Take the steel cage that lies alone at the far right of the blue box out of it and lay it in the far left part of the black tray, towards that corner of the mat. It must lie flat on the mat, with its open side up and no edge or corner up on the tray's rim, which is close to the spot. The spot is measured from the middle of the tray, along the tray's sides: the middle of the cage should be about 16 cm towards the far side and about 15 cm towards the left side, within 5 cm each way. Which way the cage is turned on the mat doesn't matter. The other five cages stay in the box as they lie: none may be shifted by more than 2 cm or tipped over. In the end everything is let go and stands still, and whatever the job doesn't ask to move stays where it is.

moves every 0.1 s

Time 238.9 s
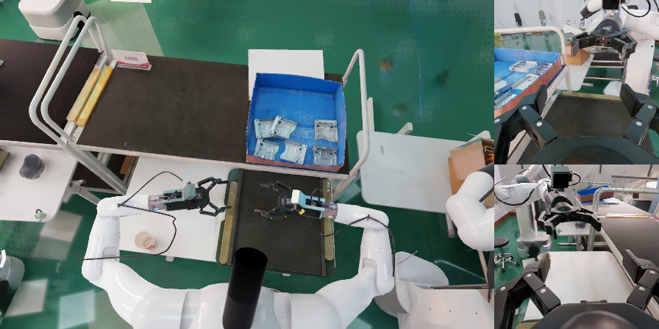C563 R515719332404511524523490597095e613723261 L493717333599506513513503401095e384721268

R500501509499502499500
R501502518498504499500
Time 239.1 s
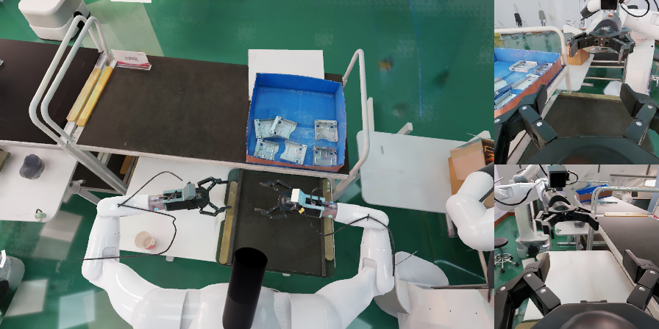C563 R515719333404512525524490597095e613723261 L493717333599506513513503401095e384721268

R502503532498508498495
R502504542496510498495
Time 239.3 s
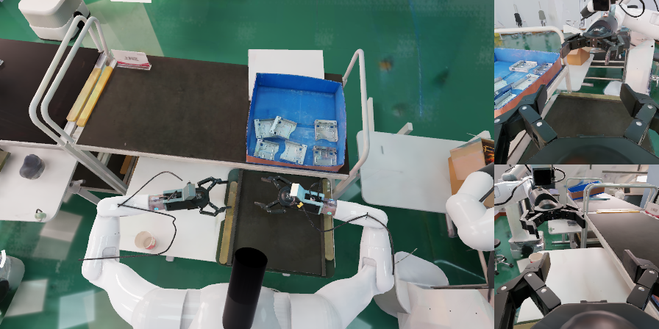C563 R516720341406514531530493595093e613722262 L493717333599506513513503401095e384721268

R505505552496512497492
R509506558495514496494
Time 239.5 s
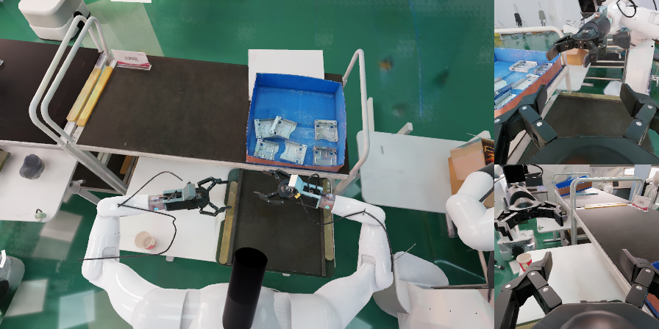C563 R517722351410517539539496592088e612721265 L493717333599506513513503401095e384721268

R513507561495515496492
R515508561495515496494
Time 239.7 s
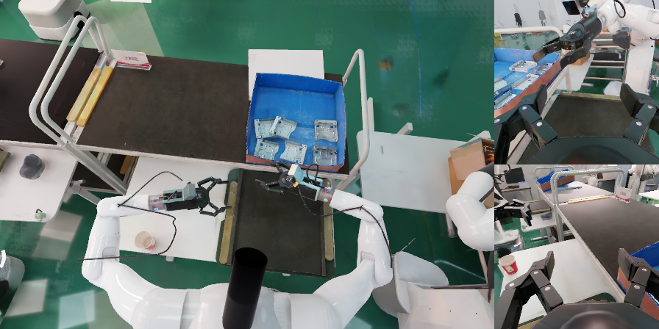C563 R521724363415522548549499587084e612719267 L493717333599506513513503401095e384721268

R519509560495516496492
R522508559495517496494
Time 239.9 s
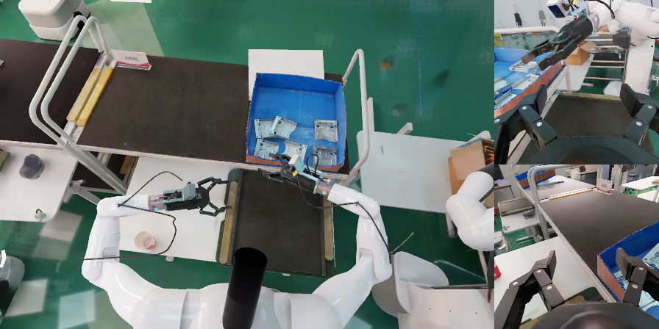C563 R525727375422526556559503581079e611718270 L493717333599506513513503401095e384721268

R527510556495517495491
R529510554495516495494
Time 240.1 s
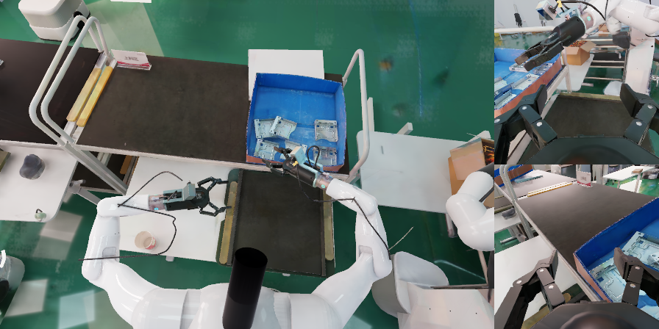C563 R531729386430532564568504573074e610715273 L493717333599506513513503401095e384721268

R533510552495517495491
R536510550495517495494
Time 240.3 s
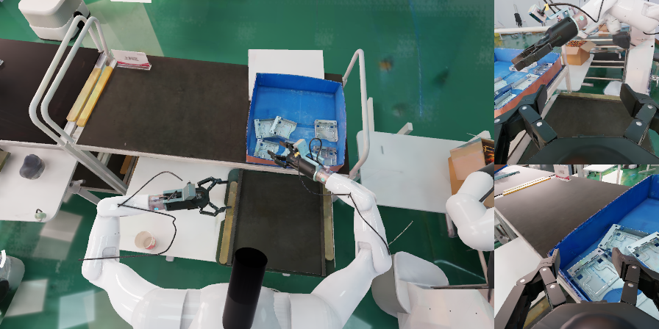C563 R539732395439537570577506563069e610713276 L493717333599506513513503401095e384721268

R540510546495517494491
R543510544494518495493
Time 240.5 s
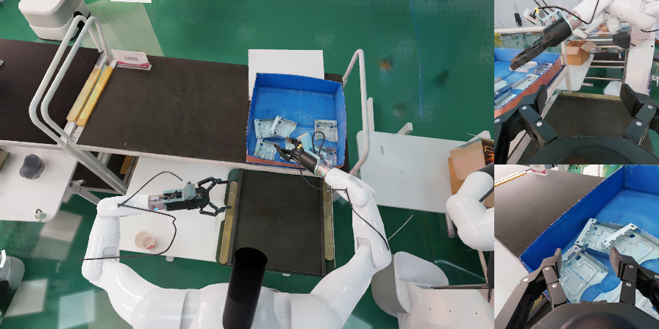C563 R548735404450543575585507552064e608710279 L493717333599506513513503401095e384721268

R546510539494518494490
R548510535494518494493
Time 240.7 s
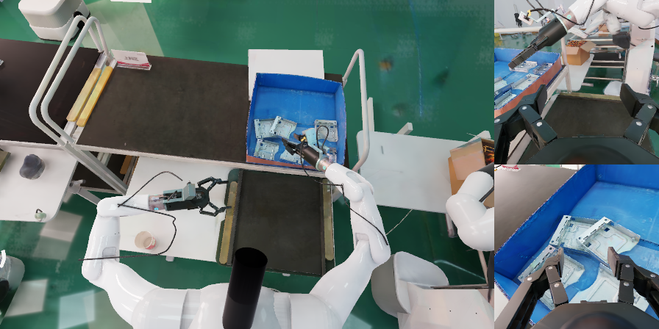C563 R558738411462549579592506540058e607706282 L493717333599506513513503401095e384721268

R550509529494518494490
R551510524493518494493
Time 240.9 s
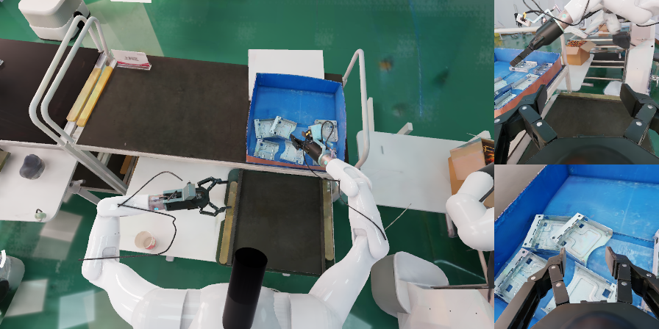C563 R569741415475554580596505527053e605703286 L493717333599506513513503401095e384721268

R551509517493518494491
R550508512493518494494
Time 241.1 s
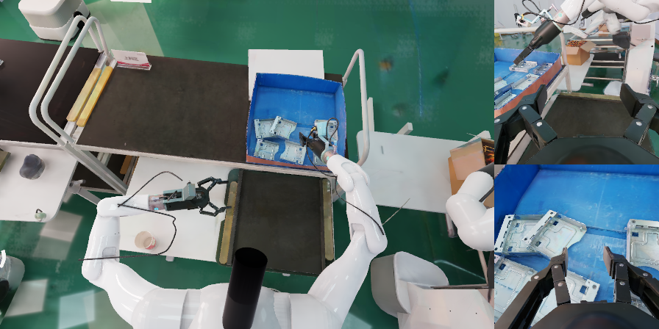C563 R579743418488559580599503513048e602700289 L493717333599506513513503401095e384721268

R544506507494515495492
R537504504495513496495
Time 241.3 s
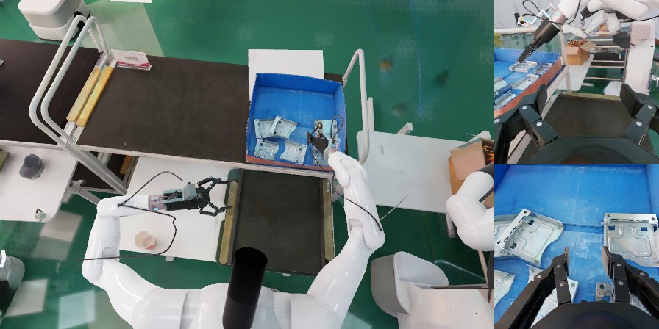C563 R586744418496562578600500504045e601698291 L493717333599506513513503401095e384721268

R526502501496510497495
R518500500497506497500
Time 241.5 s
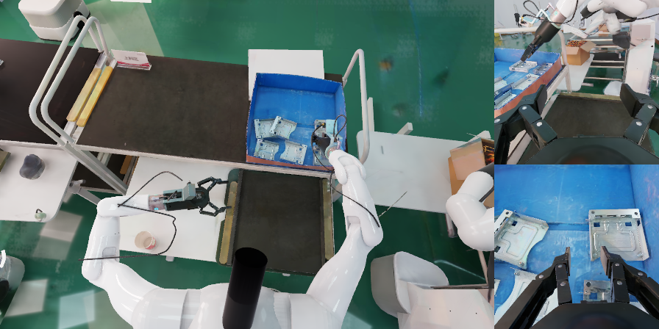C563 R593745418505565576600498496041e598696293 L493717333599506513513503401095e384721268

R508499500499503499500
R502499500
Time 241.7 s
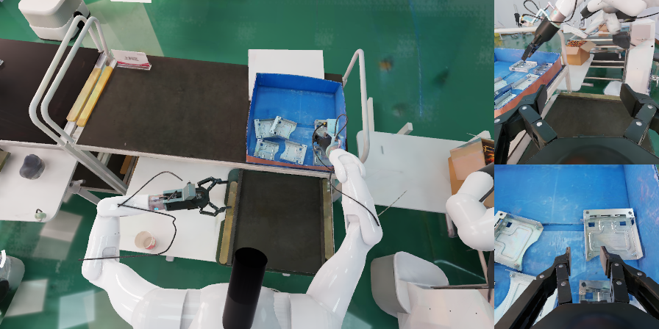C563 R594745418506565575600498494040e598695294 L493717333599506513513503401095e384721268

hold
hold
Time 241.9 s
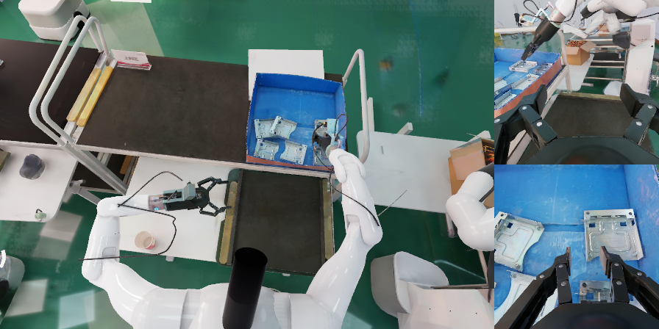C563 R594744418506565576600498494040e598696294 L493717333599506513513503401095e384721268

hold
R502511507499500500495
R503521515498499500495
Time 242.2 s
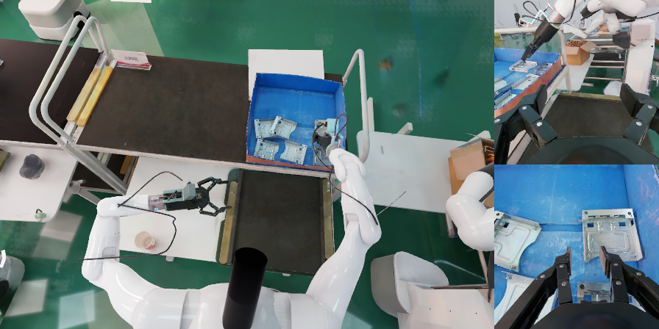C563 R596747420507566575600497494037e596696295 L493717333599506513513503401095e384721268

R499525518498499500492
R495520517499500501495
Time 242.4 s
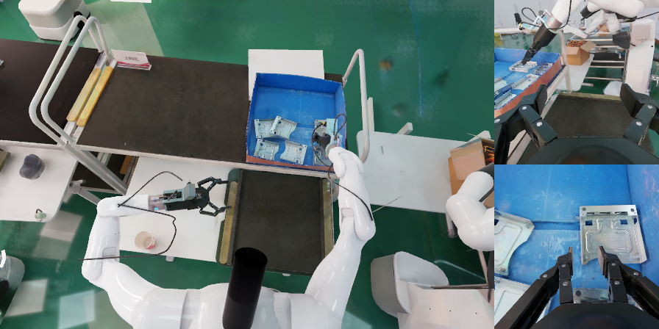C563 R597752423507567574600497494033e593696297 L493717333599506513513503401095e384721268

R494515513
R496512509
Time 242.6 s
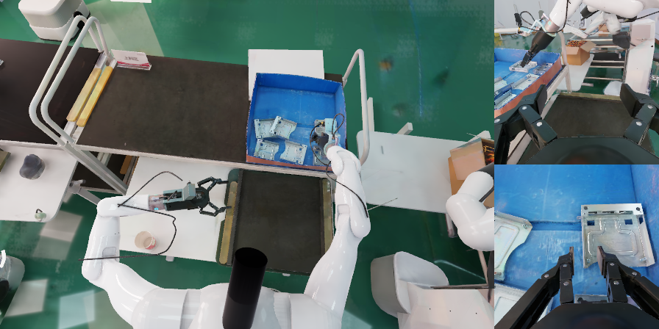C563 R596755426507567574600497494032e590696299 L493717333599506513513503401095e384721268

R497511507
R498510506
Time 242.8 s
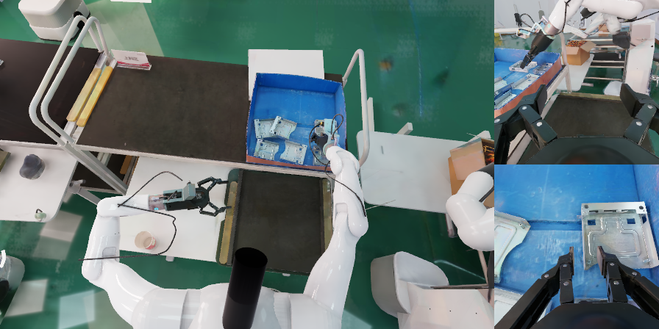C563 R597758427506567574600497494032e588697300 L493717333599506513513503401095e384721268

R497507505
R497506504500499501494
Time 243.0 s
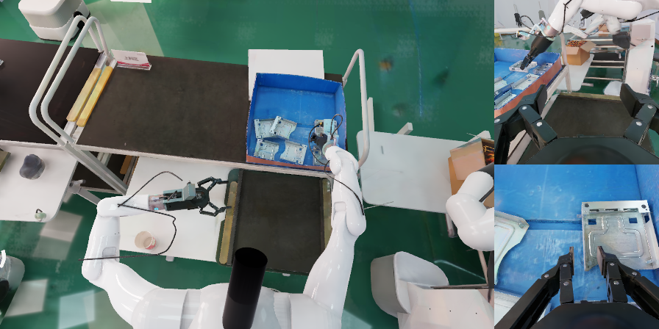C563 R596759427506567574600497494031e587697301 L493717333599506513513503401095e384721268

R497506503500499500494
R498505504
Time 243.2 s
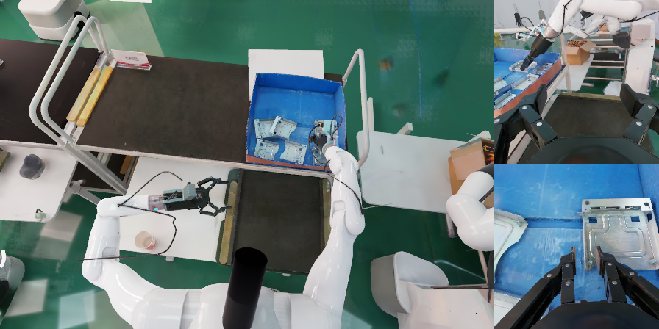C563 R596760428506568574600497495027e586697301 L493717333599506513513503401095e384721268

R498506504
R499505503
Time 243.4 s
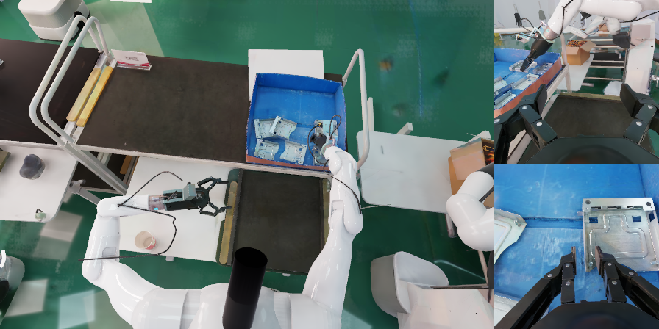C563 R596762428506568573600497495026e585697302 L493717333599506513513503401095e384721268

R498502502500500501473
R497499501501500501473
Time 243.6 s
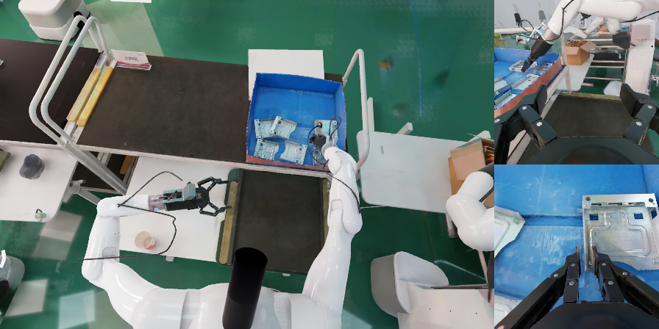C563 R596763428506568573600497495009e585698302 L493717333599506513513503401095e384721268

R498497502501500500484
hold
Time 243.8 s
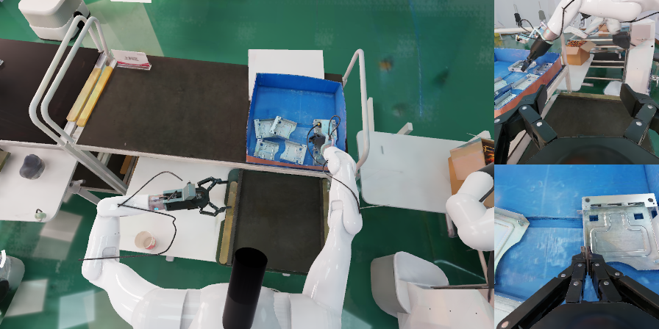C563 R595762429506567574600498495002e585698302 L493717333599506513513503401095e384721268

R503499500
R499498501
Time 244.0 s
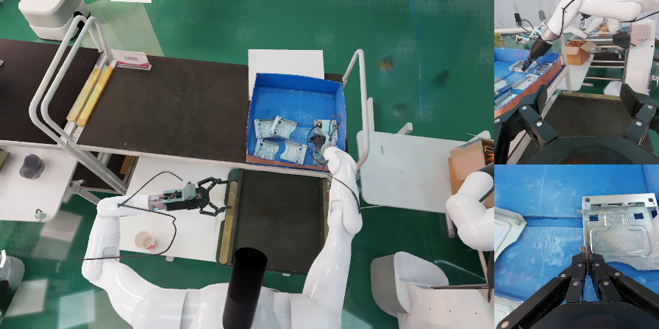C563 R596763429506568573600497495002e585698302 L493717333599506513513503401095e384721268

R499498501
hold
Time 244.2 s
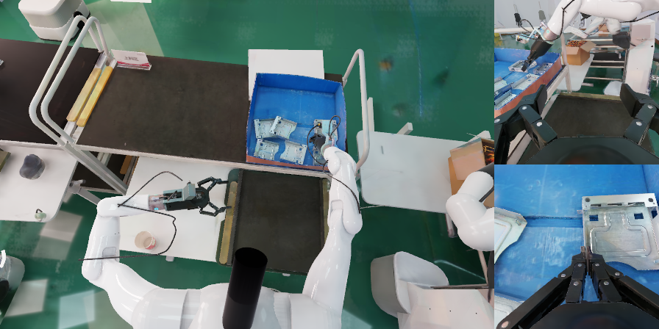C563 R596762429506568573600497495002e585698302 L493717333599506513513503401095e384721268

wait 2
R499487500
R498474500
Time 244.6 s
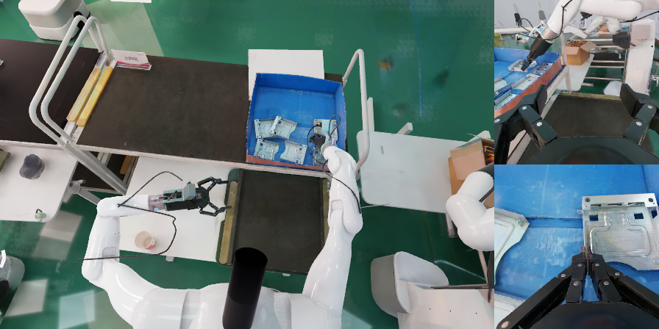C563 R595760428506568573600497495002e585696302 L493717333599506513513503401095e384721268

R495458497500499500498
R493450494500498500498
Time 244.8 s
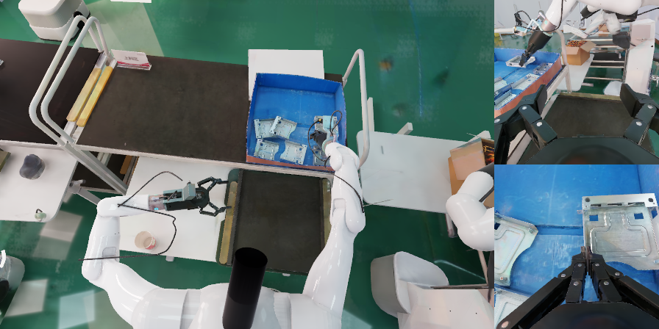C563 R593751428505568573600497496002e586692302 L493717333599506513513503401095e384721268

R493449493
R494454493500498500498
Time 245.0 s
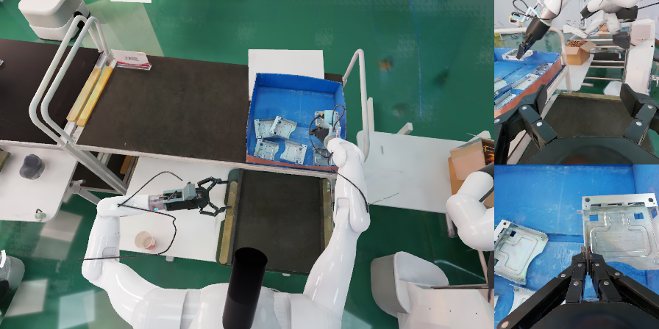C563 R592741426504568573600497497002e586687302 L493717333599506513513503401095e384721268

R497475495
R499491499
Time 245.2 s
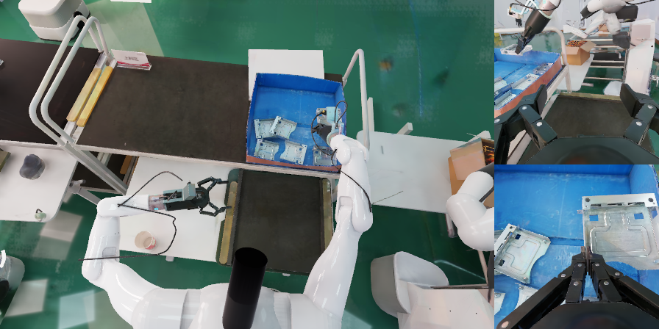C563 R592737426504568574600497498002e586684301 L493717333599506513513503401095e384721268

R498501499
R498501499
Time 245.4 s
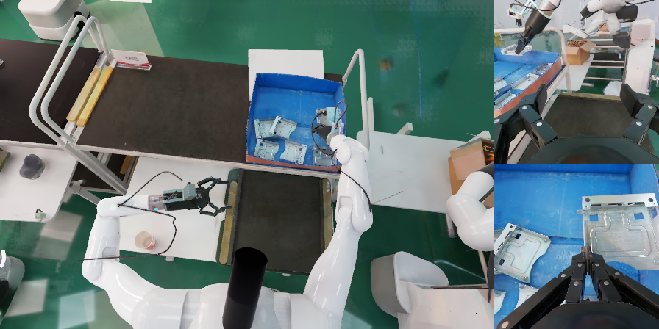C563 R592737426504568573600497498002e586684301 L493717333599506513513503401095e384721268

R498501500
hold
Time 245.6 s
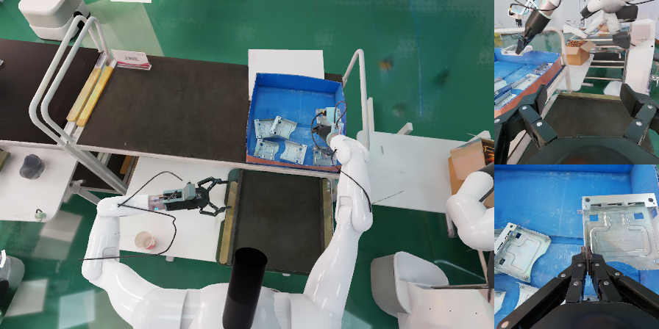C563 R592737425504568573600497498002e586684302 L493717333599506513513503401095e384721268

hold
hold
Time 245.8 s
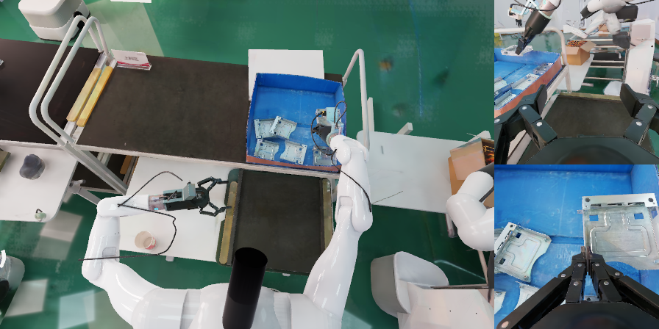C563 R592737425504568573600497498002e586684301 L493717333599506513513503401095e384721268

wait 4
R498497492500498500498
R496494485500496500498
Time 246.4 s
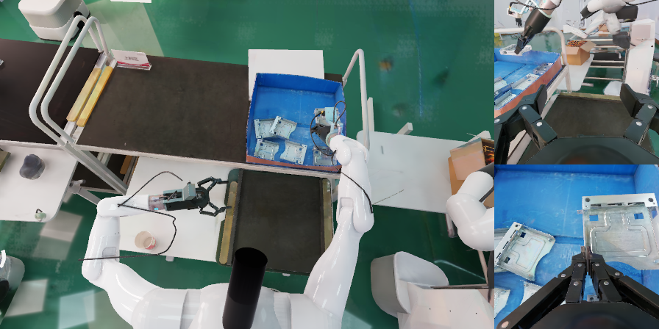C563 R590735424501567574600497501002e588684300 L493717333599506513513503401095e384721268

R498493473499494500498
R500494464498492500498
